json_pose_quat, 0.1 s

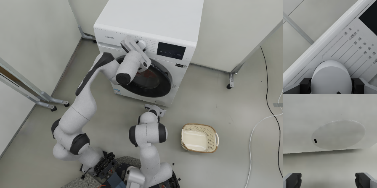R 556 -158 115, 55 -4 -83, -8 -100 0, 72. L 618 10 808, 98 -1 -22, -16 -72 -68, 53. Camera 12 -168 1444, 44 12 -89, 27 -96 0
{"right": {"position": [0.556, -0.158, 0.115], "rotation": [0.011, 0.956, -0.036, 0.290], "gripper": 0.072}, "left": {"position": [0.618, 0.010, 0.808], "rotation": [0.232, -0.722, 0.298, -0.580], "gripper": 0.053}}

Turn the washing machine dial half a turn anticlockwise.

{"right": {"gripper": 0.074}, "left": {"position": [0.621, 0.010, 0.810], "rotation": [0.122, -0.762, 0.162, -0.616], "gripper": 0.050}}
